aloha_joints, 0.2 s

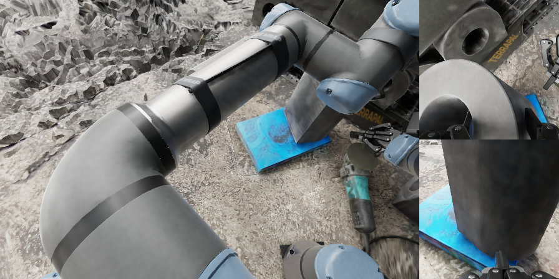R joints -131 -97 -133 -37 145 -87, 365 -507 142, 56 60 -57, 73 -68 0, 1. L joints -140 -123 -62 -54 87 42, 433 -441 316, 30 -43 -85, -95 -1 -32, 58. Camera 67 11 755, 45 -7 -89, -8 -100 4
[-2.442, -2.153, -1.074, -0.938, 1.523, 0.738, 0.67, -2.282, -1.688, -2.328, -0.649, 2.526, -1.511, 0.01]

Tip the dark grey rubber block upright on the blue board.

[-2.444, -2.139, -1.108, -0.907, 1.539, 0.734, 0.21, -2.282, -1.687, -2.328, -0.649, 2.526, -1.511, 0.02]
